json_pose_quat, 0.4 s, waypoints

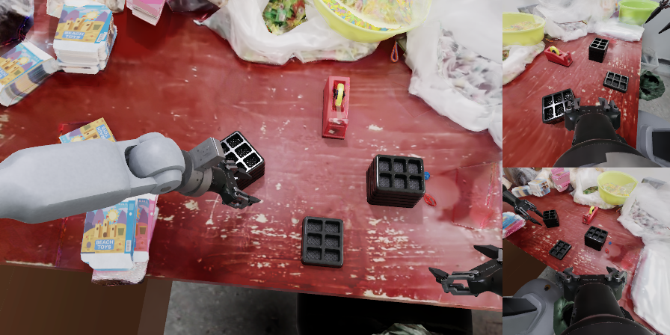R 363 -355 165, 50 29 -82, 49 -87 0, 101. L 498 38 95, 25 -56 -79, -91 -41 0, 58. Camera 101 5 1010, 44 4 -90, 10 -100 0
{"right": {"position": [0.363, -0.355, 0.165], "rotation": [0.078, -0.922, -0.242, -0.294], "gripper": 0.101}, "left": {"position": [0.498, 0.038, 0.095], "rotation": [0.174, 0.796, -0.513, 0.272], "gripper": 0.058}}

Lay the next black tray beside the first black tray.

{"right": {"position": [0.362, -0.355, 0.165], "gripper": 0.102}, "left": {"position": [0.550, 0.118, 0.121], "rotation": [0.140, 0.852, -0.411, 0.292]}}
